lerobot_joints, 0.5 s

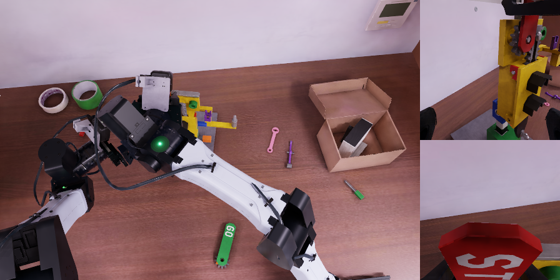R joints 50 121 125 -46 55 36, 438 71 319, 90 -19 -39, -21 -98 1, 39. L joints 9 98 44 55 64 -1, 416 169 241, 58 -82 2, -82 -58 1, 84. Camera -1 1 919, 47 -3 -88, -9 -100 -2
{"right_j1.pos": 50.4, "right_j2.pos": 121.4, "right_j3.pos": 124.8, "right_j4.pos": -45.7, "right_j5.pos": 55.4, "right_j6.pos": 36.4, "right_grip.pos": 42, "left_j1.pos": 9.0, "left_j2.pos": 97.9, "left_j3.pos": 44.3, "left_j4.pos": 55.0, "left_j5.pos": 64.4, "left_j6.pos": -1.4, "left_grip.pos": 90}

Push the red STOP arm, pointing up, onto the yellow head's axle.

{"right_j1.pos": 54.1, "right_j2.pos": 115.6, "right_j3.pos": 121.4, "right_j4.pos": -55.5, "right_j5.pos": 57.9, "right_j6.pos": 40.3, "right_grip.pos": 34, "left_j1.pos": 9.0, "left_j2.pos": 97.9, "left_j3.pos": 44.3, "left_j4.pos": 55.0, "left_j5.pos": 64.4, "left_j6.pos": -1.4, "left_grip.pos": 90}
